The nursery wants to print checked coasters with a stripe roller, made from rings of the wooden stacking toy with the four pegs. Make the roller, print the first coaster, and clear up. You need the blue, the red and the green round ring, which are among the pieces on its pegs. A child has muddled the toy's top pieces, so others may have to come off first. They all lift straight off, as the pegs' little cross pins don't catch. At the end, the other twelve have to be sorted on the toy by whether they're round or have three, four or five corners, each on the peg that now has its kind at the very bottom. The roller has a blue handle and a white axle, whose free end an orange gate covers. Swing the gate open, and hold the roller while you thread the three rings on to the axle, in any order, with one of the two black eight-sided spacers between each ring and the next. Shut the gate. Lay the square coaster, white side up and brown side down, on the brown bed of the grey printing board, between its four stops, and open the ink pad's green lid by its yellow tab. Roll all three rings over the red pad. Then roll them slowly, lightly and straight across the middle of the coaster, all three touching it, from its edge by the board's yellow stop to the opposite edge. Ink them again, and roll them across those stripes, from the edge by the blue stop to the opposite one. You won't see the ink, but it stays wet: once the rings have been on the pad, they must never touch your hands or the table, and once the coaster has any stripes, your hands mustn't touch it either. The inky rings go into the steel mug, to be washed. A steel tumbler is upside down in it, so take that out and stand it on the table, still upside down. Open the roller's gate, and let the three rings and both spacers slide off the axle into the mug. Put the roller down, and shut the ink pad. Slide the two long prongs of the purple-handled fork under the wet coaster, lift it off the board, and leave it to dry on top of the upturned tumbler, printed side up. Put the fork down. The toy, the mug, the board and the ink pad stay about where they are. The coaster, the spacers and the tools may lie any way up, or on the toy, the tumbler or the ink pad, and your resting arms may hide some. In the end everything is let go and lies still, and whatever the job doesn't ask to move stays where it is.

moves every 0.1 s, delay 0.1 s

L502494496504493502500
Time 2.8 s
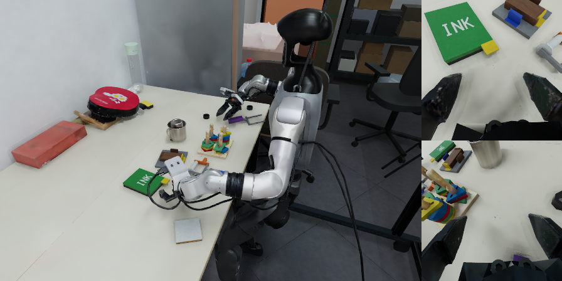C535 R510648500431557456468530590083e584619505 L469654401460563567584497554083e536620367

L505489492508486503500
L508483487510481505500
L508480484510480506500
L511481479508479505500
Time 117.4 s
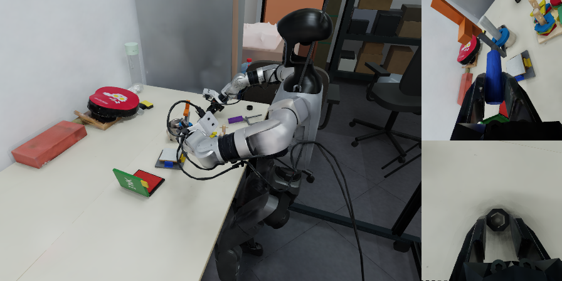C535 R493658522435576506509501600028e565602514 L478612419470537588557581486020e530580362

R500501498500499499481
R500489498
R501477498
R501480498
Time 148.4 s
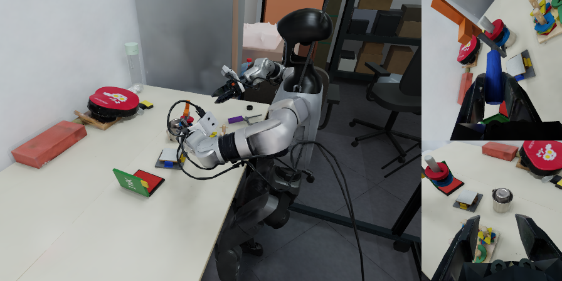C535 R503616479414548484483502598048e577604514 L478612419469537588557581485020e530580362

R513503521500507501500
R512502522501508501500e527493496
R516506526501510500500e531494493
R521511533500513499500
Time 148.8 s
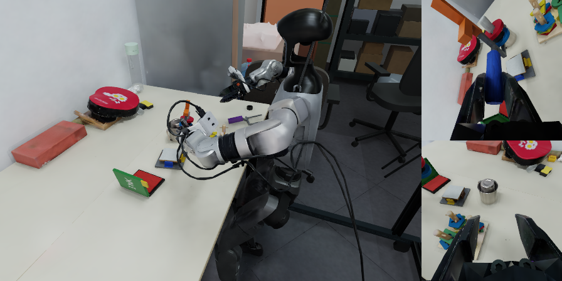C535 R509619489413550494495503600048e588604512 L478612419469537588557581485020e530580362

R512503521500508501500
R512503522501508501500
R517508526501510499500
R523514533500513498500
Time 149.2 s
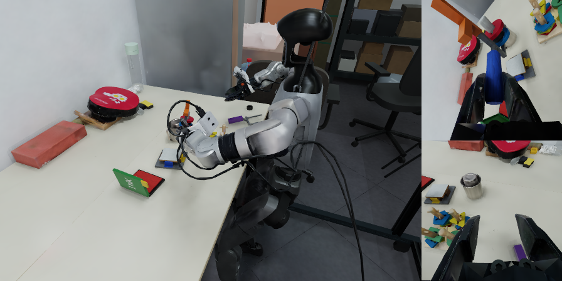C535 R515622498414550505508504600048e598604509 L478612419469537588557581485020e530580362

R515508521501508499500
R515509522501509498500
R519513526500511497500
R524518531499514496500
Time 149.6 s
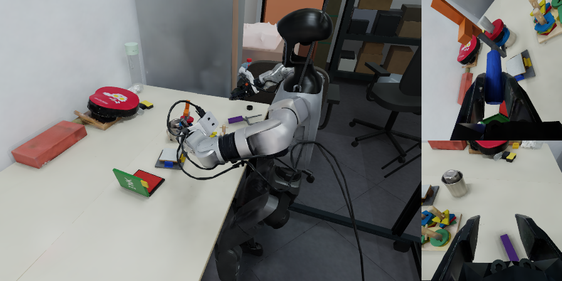C535 R521625507415550516521505598048e605606503 L478612419469537588557581485020e530580362

R524517532500515496500
R524517532500515496500
R523516528500514496500
R524517528499515496500
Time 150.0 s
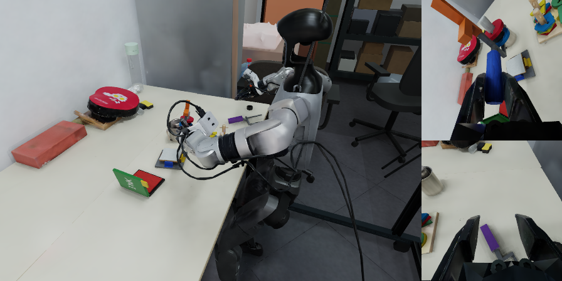C535 R530631519422554532541505591048e611608497 L478612419469537588557581485020e530580362

R526518529499516496500
R523517525499514497500
R524518525499515496500
R526520526499517496500
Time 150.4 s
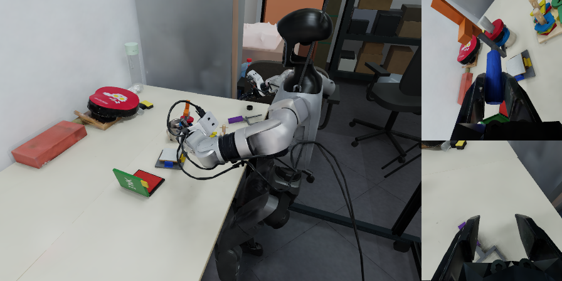C535 R535635527428555543554505584048e613609494 L478612419469537588557581485020e530580362

R524519520498514495500
R523518518499513495500
R521517517499512496500
R521517516498512496500
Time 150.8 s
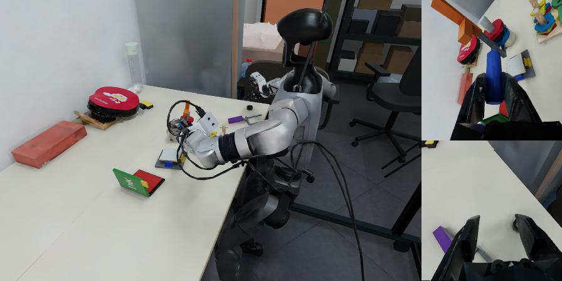C535 R542640535438557554568505573048e613611492 L478612419469537588557581485020e530580362

R517514511499509496500
R512513508499507497500
R509513506499505497500
R509513505499505497500
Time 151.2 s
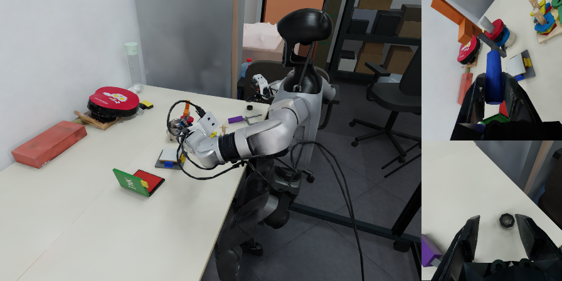C535 R546644540446559560576504565048e612613491 L478612419469537588557581485020e530580362

R509512504499504497500
R508511503499503497500
R507510503499503497500
R507510503499503497500
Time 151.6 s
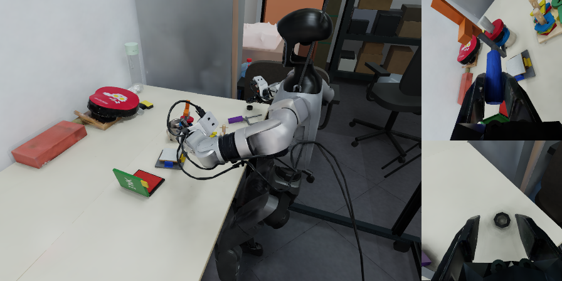C535 R548647542449560562579504561048e611615491 L478612419469537588557581485020e530580362

R507509502499502497500
R506507500
R505505498
R504503498
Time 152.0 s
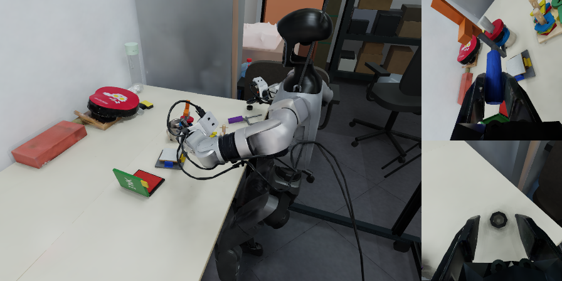C535 R549649543452561563581503559048e611615491 L478612419469537588557581485020e530580362

R504503498
R504503498
R503502498
R502501499
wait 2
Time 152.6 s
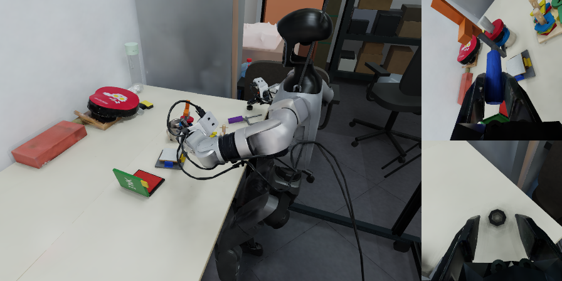C535 R549650543452561563581503559048e611616490 L478612419469537588557581485020e530580362

hold
R499503501501507500500
R499506502500513500500
R499509503500517500500
R500510503500518500500
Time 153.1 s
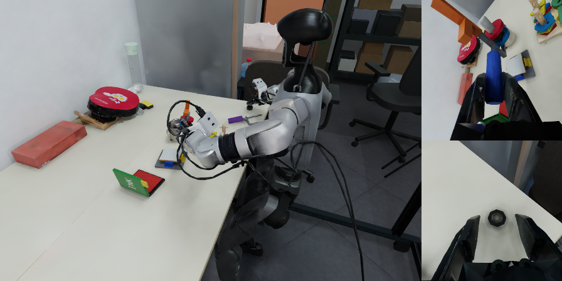C535 R549651544459561568586502551048e609618490 L478612419469537588557581485020e530580362

R501512502499519500500
R502512503500519499500
R502512503500519499500
R502512503500518498500
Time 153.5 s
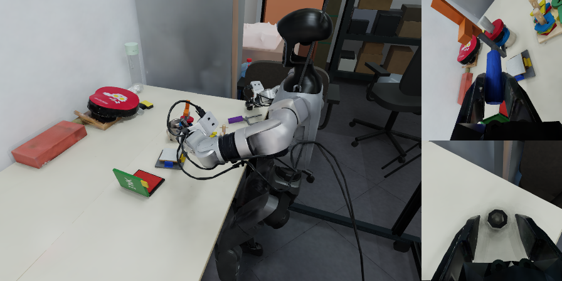C535 R549654545477561576596503527048e601625488 L478612419469537588557581485020e530580362

R501511503499512498500
R499511503499505499500
R499508501500501499461
R498505499500500500461
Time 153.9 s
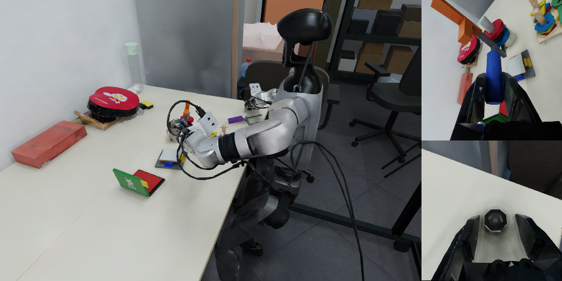C535 R550658546487561578599501516033e597628487 L478612419469537588557581485020e530580362

R497502499500500501476
R497502499499499501481
R497501498499499500481
R497502498499499500481
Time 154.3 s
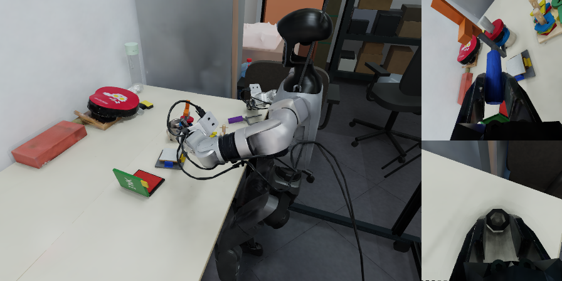C535 R549658546486561578599501516028e597628487 L478612419469537588557581485020e530580362

R498489498
R499477498
R498478499
R498487500
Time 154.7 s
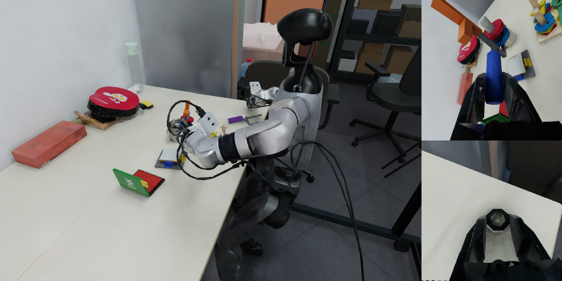C535 R549654546486561578599501517028e597628488 L478612419469537588557581485020e530580362

R499495500
R499496501
R499497501
R499497501
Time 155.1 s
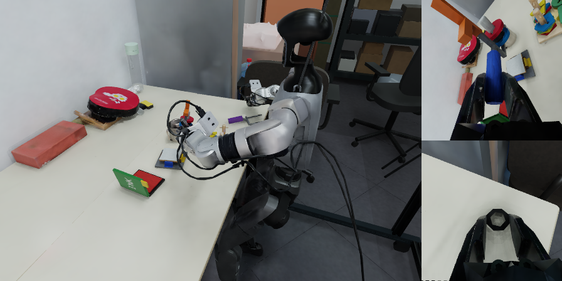C535 R549652546486562577599501517028e597628489 L478612419469537588557581485020e530580362

R499498500
hold
hold
hold
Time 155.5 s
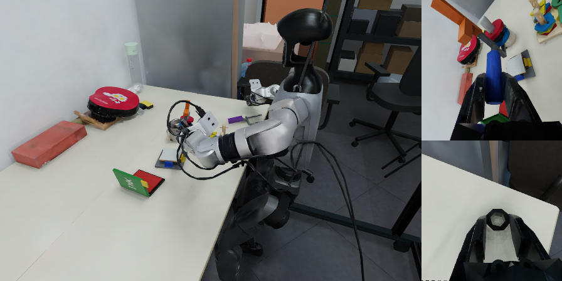C535 R549652546486561578598501517028e598627490 L478612419469537588557581485020e530580362

hold
R493496499498493503490
R487493497496486507490
R482490493495481509490
R480489490495480509490
R478487486495479509490
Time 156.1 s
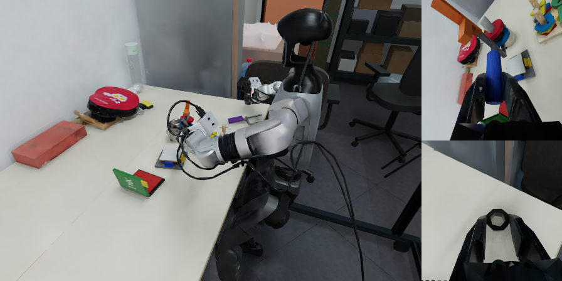C535 R544649545469562572594509533028e600624491 L478612419469537588557581485020e530580362

R478487484495479509490
R477486481494479509490
R476485479495479508490
R475483476495479508490
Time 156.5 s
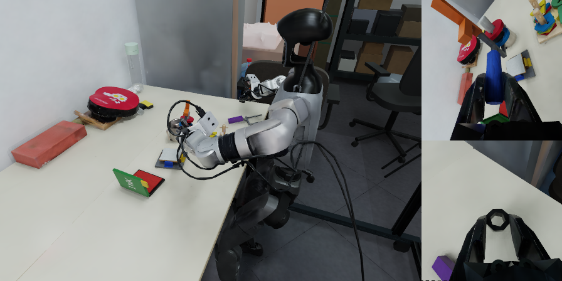C535 R536644539445561557581521555028e603620494 L478612419469537588557581485020e530580362

R475483473495479508490
R475482472496480507490
R474481471496480507490
R482487479497486505490
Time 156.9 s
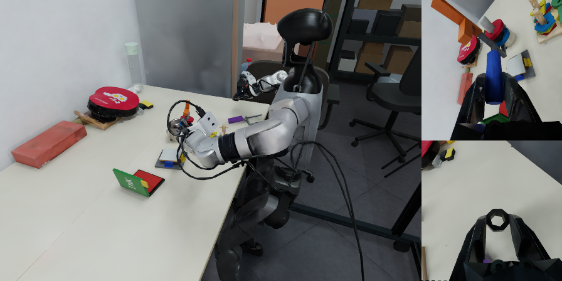C535 R525637529426557535559531574028e602617498 L478612419469537588557581485020e530580362

R483488479497487504490
R481487475497485504490
R482488476497486504490
R483489475497486503490e488502506
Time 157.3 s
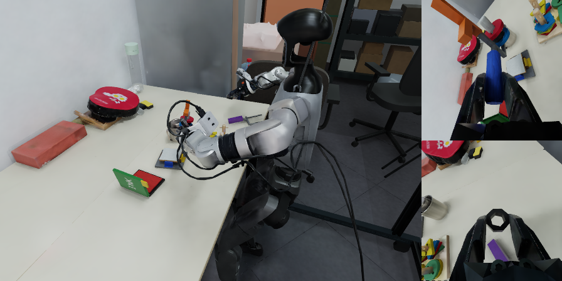C535 R519632522419554523546535582028e600616501 L478612419469537588557581485020e530580362

R481487473498485503490e484502508
R482487474498486503490
R483489473497486502490
R481487470497485502490
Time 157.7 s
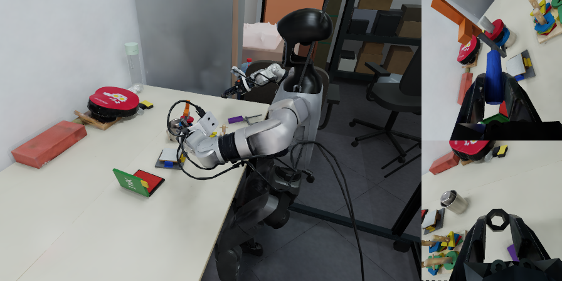C535 R512627513414550507529537588028e594616504 L478612419469537588557581485020e530580362

R482488472497486502490
R482489472497486501490
R481488471498486501490
R481488471498486501490
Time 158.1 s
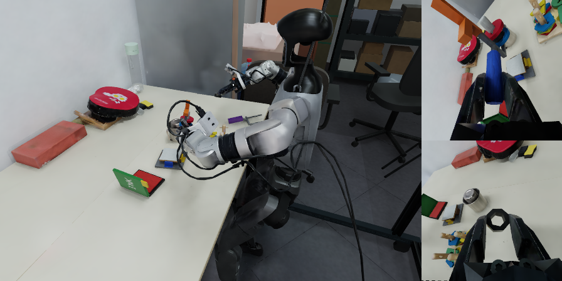C535 R504620501412546488508539592028e586614508 L478612419469537588557581485020e530580362

R482490470498486500490
R482490470498486500490
R482489470498486500490
R482489470498486499490
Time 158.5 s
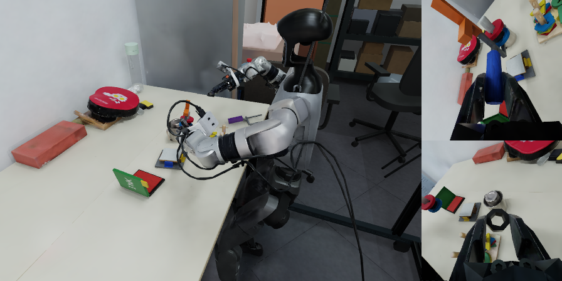C535 R498615492414544475492538592028e577611511 L478612419469537588557581485020e530580362

R481489468499485499490
R482490468499485498490
R483490468499486498490
R483490468499486498490
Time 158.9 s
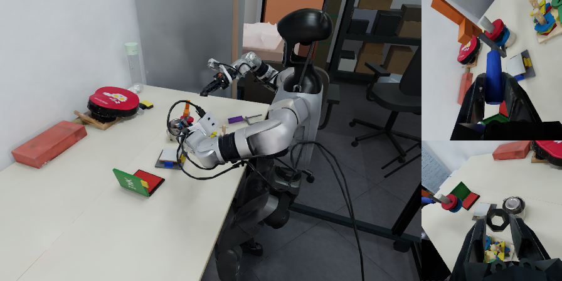C535 R491609480419543459475537589028e565608511 L478612419469537588557581485020e530580362

R483489468499486498490e463492489
R483490468500485498490e462490486
R483490469501485498490
R484491473502487498490
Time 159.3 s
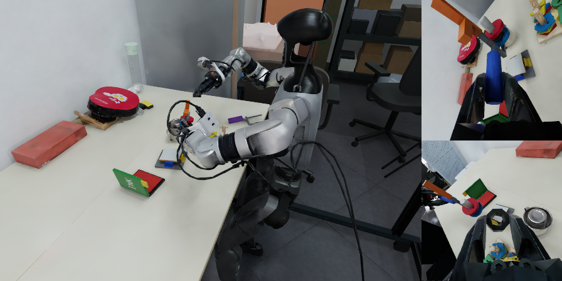C535 R485604467429543444457538582029e551604508 L478612419469537588557581485020e530580362

R485491471503486497490
R487492470503485496490
R489494474503487496490
R492497478503489496490
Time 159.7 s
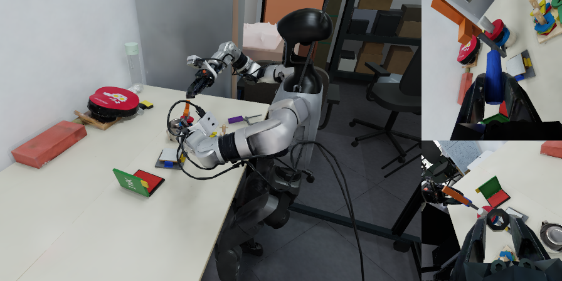C535 R480600454444547432442536573029e540596502 L478612419469537588557581485020e530580362

R494497480503490497490
R496497482502490497490
R497497486502492498490
R497497490501495499490
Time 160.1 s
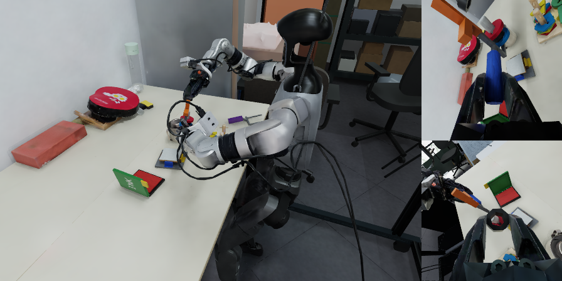C535 R479600448454552427434536567029e536590498 L478612419469537588557581485020e530580362

R498498492501496500490
R498499492501496500490e498490497
R499500492501495500490e498490497
R499501492500496499490
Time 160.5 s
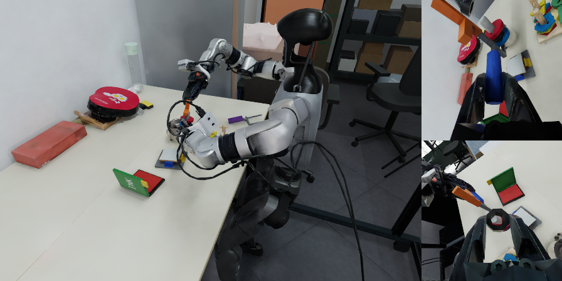C535 R479601446458554427432535564029e535588497 L478612419469537588557581485020e530580362

R500501492500496499490
R498498494
R497496496
R497494497
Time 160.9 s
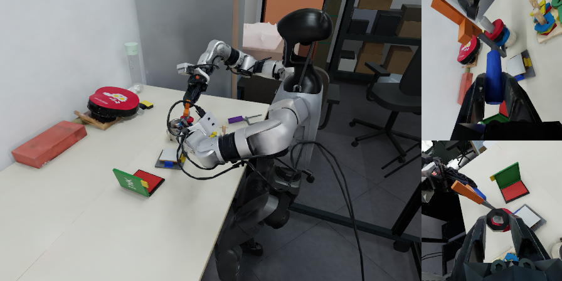C535 R480603444463555425430536562029e534587496 L478612419469537588557581485020e530580362

R497493497
R498493497
R498493497
R498495498
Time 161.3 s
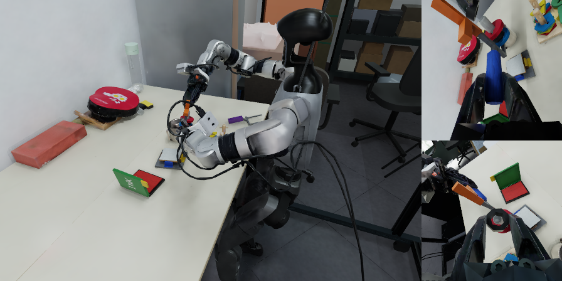C535 R480603444463555425430536561029e534587496 L478612419469537588557581485020e530580362

R498496499
R499497500
hold
hold
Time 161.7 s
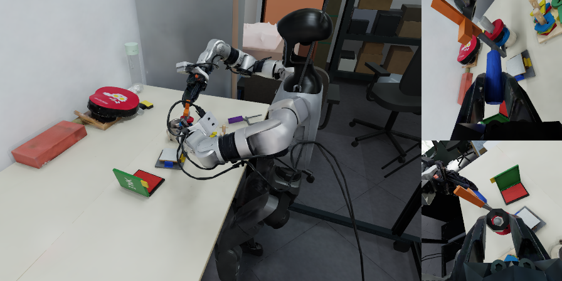C535 R479602444462554425430535561029e534587496 L478612419469537588557581485020e530580362

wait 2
R500502500496500503490
R499505499493502506490
R499506499491503508490
R499502498490503509490
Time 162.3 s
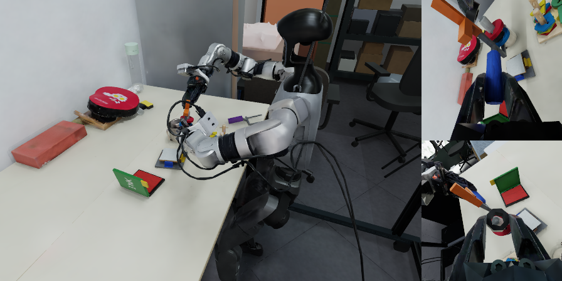C535 R479604444459549423430536561029e535591497 L478612419469537588557581485020e530580362

R500500497493501506490
R500500497497500504490
R501500497
R503503497
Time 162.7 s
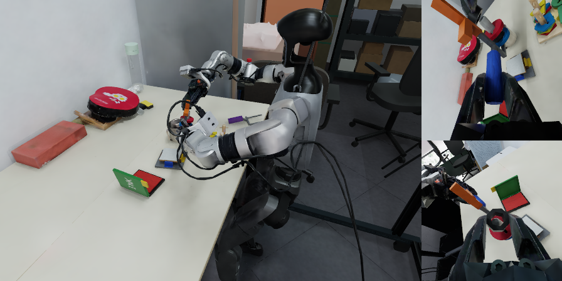C535 R479604443454541421428536560029e537596499 L478612419469537588557581485020e530580362

R504503497
R504502496
R504502496504501505490
R504503496510503510490
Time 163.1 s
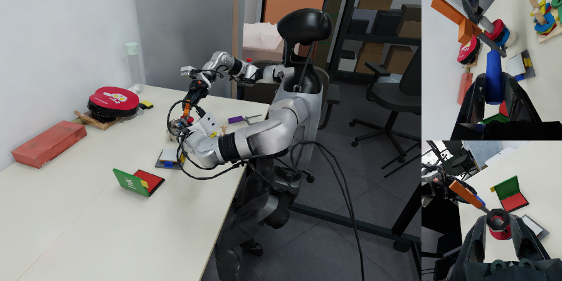C535 R479605443453541422428534561028e538597499 L478612419469537588557581485020e530580362

R503503496514503514490
R501503498515504516490
R501505498515504515490
R502506498514504514490
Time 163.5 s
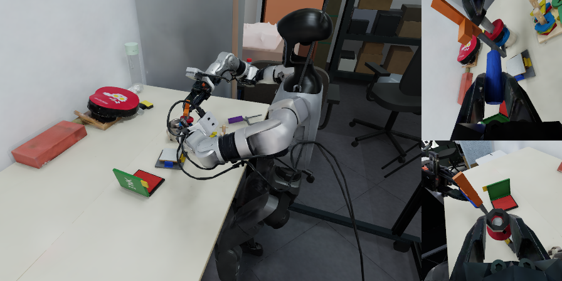C535 R480605442443544431427512568028e538598499 L477612419469537588557581485020e530580362

R501507499509502508490
R500509500504501504490
R500508500
R501506500
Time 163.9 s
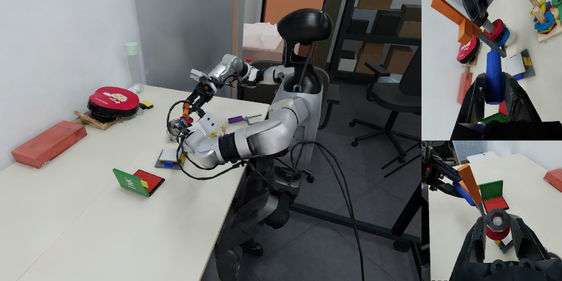C535 R480607441436545437429498570028e539600499 L478612419469537588557581485020e530580362

R500503500
R501503499
R500503500
R500503500
R501503500
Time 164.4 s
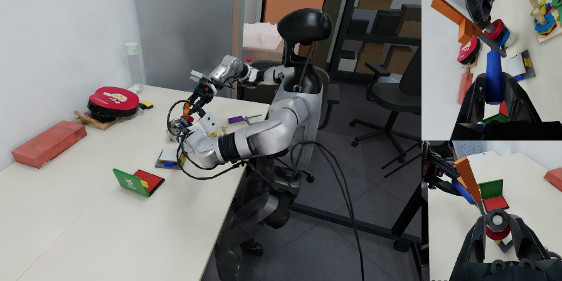C535 R480607441436545437429498570028e539600500 L478612419469537588557581486020e530580362

R501502500
hold
hold
hold
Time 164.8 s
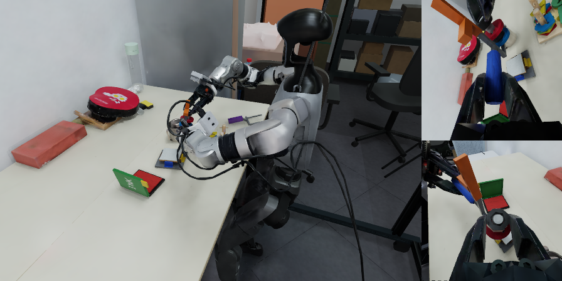C535 R480608441436545437429498570028e539601500 L478612419470537588557581485020e530580362

R499506499
R498512498
R497510499500500500514
R498505500500500500509
R499501501500500499505
